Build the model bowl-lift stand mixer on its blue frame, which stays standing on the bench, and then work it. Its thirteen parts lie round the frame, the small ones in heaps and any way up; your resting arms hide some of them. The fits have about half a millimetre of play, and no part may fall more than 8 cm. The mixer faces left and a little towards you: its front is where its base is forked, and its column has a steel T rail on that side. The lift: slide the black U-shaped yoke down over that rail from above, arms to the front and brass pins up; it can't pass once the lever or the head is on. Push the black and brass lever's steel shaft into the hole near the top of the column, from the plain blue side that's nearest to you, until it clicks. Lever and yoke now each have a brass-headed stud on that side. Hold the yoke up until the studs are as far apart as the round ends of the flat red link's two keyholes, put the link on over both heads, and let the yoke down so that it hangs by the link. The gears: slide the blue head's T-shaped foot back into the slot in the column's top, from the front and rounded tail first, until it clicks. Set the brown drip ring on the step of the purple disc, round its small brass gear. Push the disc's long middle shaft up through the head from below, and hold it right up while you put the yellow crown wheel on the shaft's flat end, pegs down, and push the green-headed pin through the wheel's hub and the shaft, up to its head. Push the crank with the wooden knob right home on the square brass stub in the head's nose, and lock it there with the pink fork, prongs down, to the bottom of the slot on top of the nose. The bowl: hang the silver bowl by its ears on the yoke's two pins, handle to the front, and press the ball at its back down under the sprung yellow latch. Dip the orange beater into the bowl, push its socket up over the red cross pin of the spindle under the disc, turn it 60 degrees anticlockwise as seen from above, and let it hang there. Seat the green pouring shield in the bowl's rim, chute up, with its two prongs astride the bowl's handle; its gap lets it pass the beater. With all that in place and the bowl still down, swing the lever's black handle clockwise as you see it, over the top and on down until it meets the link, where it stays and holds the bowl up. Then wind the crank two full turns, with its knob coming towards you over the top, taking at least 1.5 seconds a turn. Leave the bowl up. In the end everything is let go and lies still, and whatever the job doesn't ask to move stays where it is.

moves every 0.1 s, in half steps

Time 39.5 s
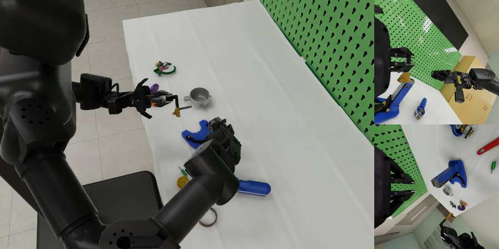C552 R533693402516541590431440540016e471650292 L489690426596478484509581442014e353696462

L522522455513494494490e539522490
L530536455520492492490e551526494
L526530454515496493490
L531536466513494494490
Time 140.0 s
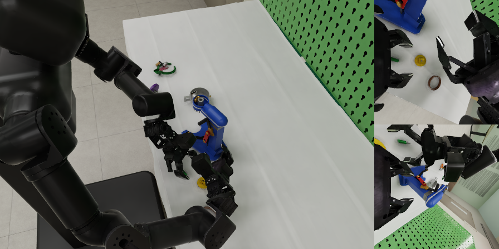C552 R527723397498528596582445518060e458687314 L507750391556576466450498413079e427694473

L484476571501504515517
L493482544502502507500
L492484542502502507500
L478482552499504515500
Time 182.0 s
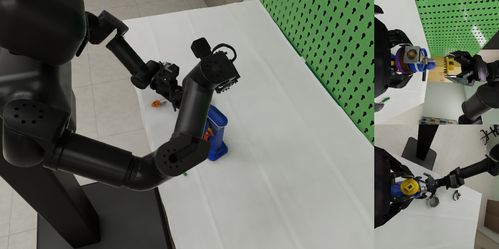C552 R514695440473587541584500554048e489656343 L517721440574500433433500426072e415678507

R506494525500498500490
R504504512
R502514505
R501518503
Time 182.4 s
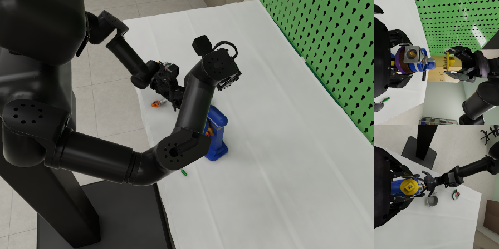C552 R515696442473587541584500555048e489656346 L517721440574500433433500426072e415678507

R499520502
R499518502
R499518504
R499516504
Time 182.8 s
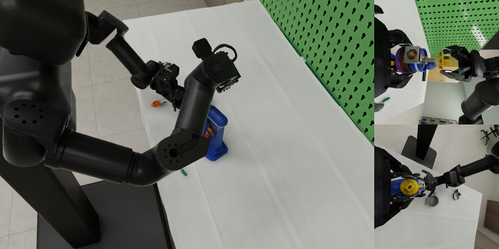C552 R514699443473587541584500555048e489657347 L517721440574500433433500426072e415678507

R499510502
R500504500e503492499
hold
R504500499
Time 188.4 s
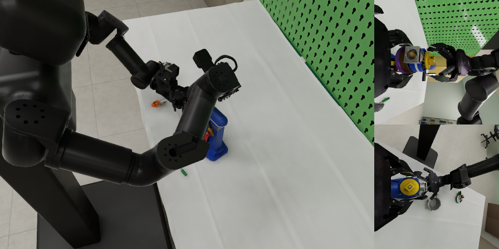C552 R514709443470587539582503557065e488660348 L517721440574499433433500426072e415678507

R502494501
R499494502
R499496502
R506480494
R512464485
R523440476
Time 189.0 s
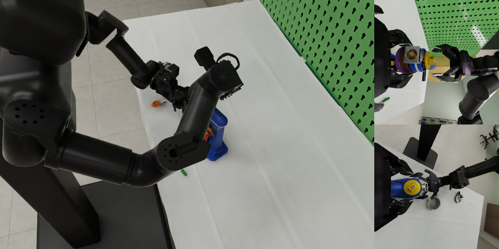C552 R516704440469587539581503558065e488658346 L517721440574499433433500426072e415678507

R527428469
R521452482
R508482494
hold
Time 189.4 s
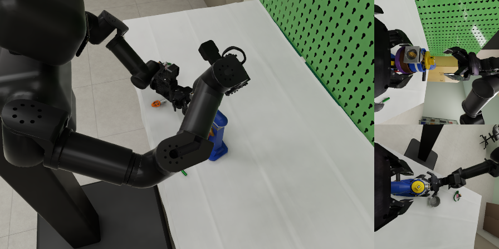C552 R519696437470587540582502558065e490654344 L517721440574499433433500426072e415678507

hold
hold
hold
R491500470500500500463
R484498442500502500463
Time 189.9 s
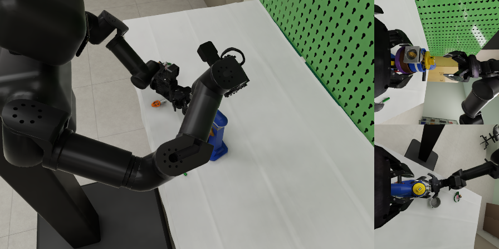C552 R517696434470587540582502558045e489654340 L517721440574499433433500426072e415678507

R485498433497502501474
R482500437499502502492
R480504434
R483506439
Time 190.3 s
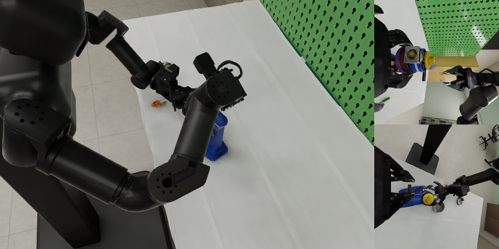C552 R514696420469587539582503557028e487656326 L517721440574499433433500426072e415678507

R485522444499502502500
R485536444
R488534456
R490542467
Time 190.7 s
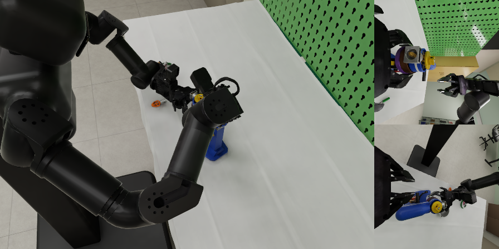C552 R511701410469587540583504556028e483658317 L517721440574499433433500426072e415678507

R489556471499500502500
R490562469
R490564469
R492568468
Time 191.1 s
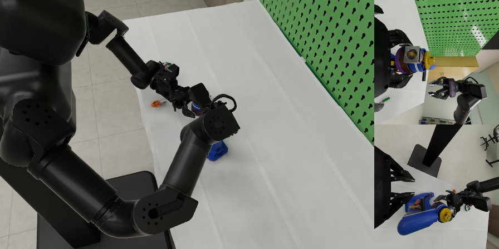C552 R510713405469586539583504556028e479662312 L517721440574499433433500426072e415678507

R490568469
R490568469
R490570469497502501500
R490568469
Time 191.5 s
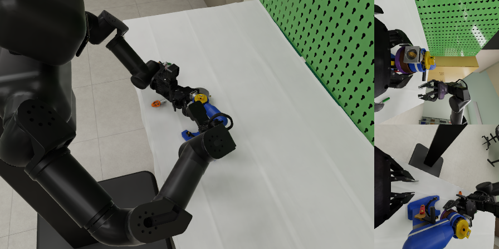C552 R508726399469587539583505556028e475665308 L517721440574499433433500426072e415678507

R490566469
R490568469
R489564471
R492542480
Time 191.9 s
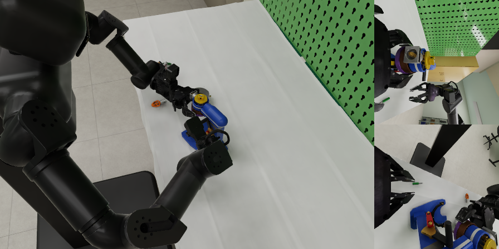C552 R506737393469587539583505555028e472668306 L517721440574499433433500426072e415678507

R495532484499502502500
R496532486
R495534484
R494528487
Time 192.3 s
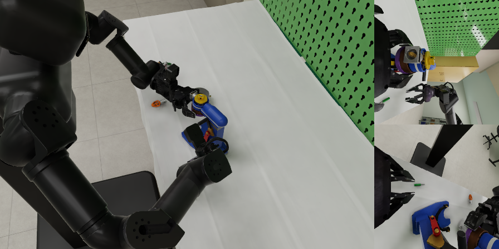C552 R506743391468586539583506555028e471669305 L517721440574499433433500426072e415678507

R496522488
R497520490
R499518491
R496518492
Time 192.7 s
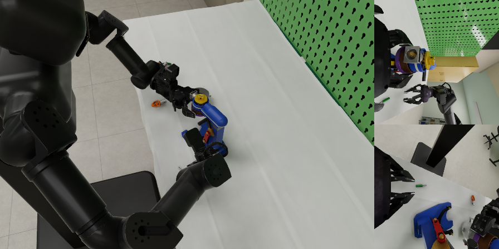C552 R505746389468586539584506555028e470670305 L517721440574499433433500426072e415678507

R496518494
R496516494
R497510497
R498506499
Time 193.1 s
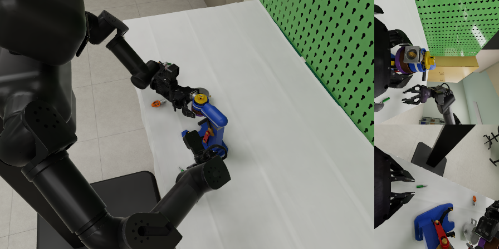C552 R505748388468586539584506555028e469670305 L517721440574499433433500426072e415678507

hold
hold
hold
hold
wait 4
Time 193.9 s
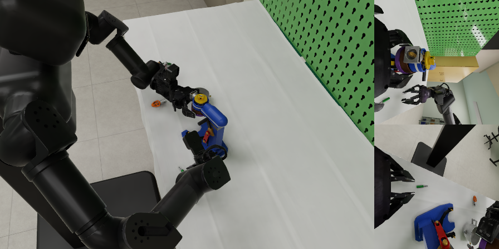C552 R505748388468586539584506555028e469671305 L517721440574499433433500426072e415678507

R494516511492492510488
R491530520487484519488
R492530529491484514492
R495530521493488508500
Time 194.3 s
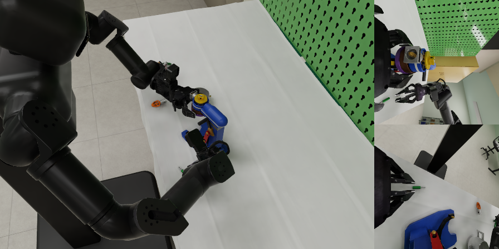C552 R502754392457585530577518562016e473674315 L517721440574499433433500426072e415678507

R491528514496494505500
R490526511
R491520508
R488518504
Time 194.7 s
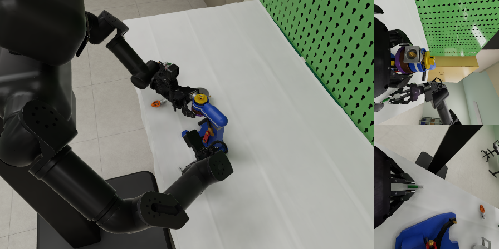C552 R501759394455585528576519563016e473676320 L517721440574499433433500426072e415678507

R495508502500500500484
R498504499498500499484
R500500500500500500491
R500500500500500500491
R500500500500500500491
R500488500
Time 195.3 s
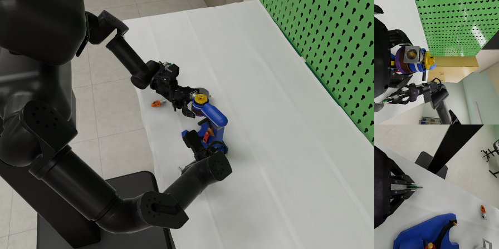C552 R500760394455585528575519563010e473676320 L517721440574499433433500426072e415678507

R500474500
R502452501
R506438502
R508456503
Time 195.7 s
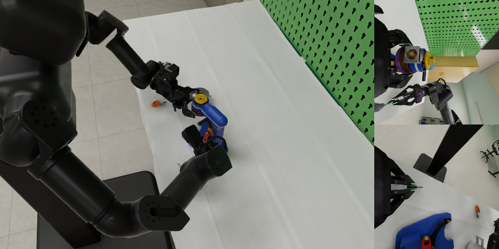C552 R499752394455585528575520563010e474674316 L517721440574499433433500426072e415678507

R506482502
R503496499
R502496501
R502496501
R502496501
R504496501
R502498501
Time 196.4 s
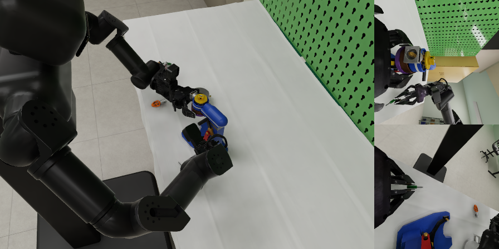C552 R500750394455585528575519563010e474673315 L517721440574499433433500426072e415678507

hold
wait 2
R501452503501502498491
R501404503501504498491
R507380504502504494491
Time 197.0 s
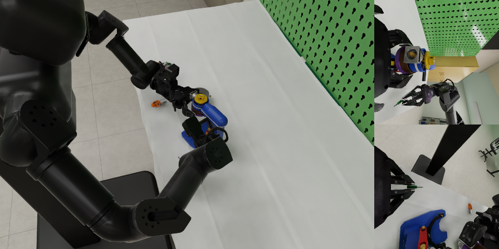C552 R500738394456585529577519561010e475669312 L517721440574499433433500426072e415678507

R505382504502506494491
R504382506502504494491
R504380506502504494491
R504380506502504494491
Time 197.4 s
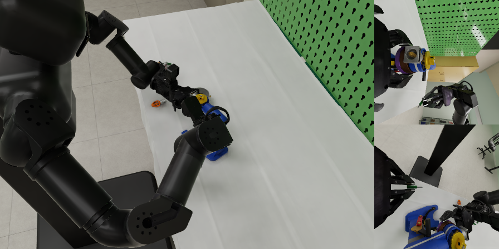C552 R500715395459586531580517558010e477661307 L517721440574499433433500426072e415678507

R504382506502504494491
R506380506502504494491
R506380506500504494491
R506380506500506494491
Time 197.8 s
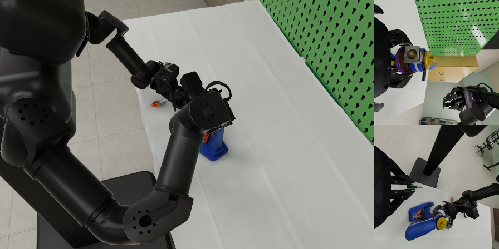C552 R500691396462587532582516555010e480652306 L517721440574499433433500426072e415678507

R504380506502506494491
R504380506503504492491
R504380508503504492491e519424506
R504378508502504494491e519414506
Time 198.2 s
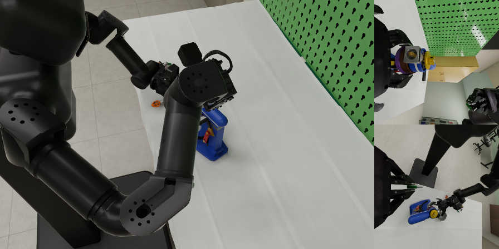C552 R500667397465587535584513552010e484640308 L517721440574499433433500426072e415678507

R509380503501506492491
R509396511501510490491
R508408520503512491491
R510432531505516487491e507436522
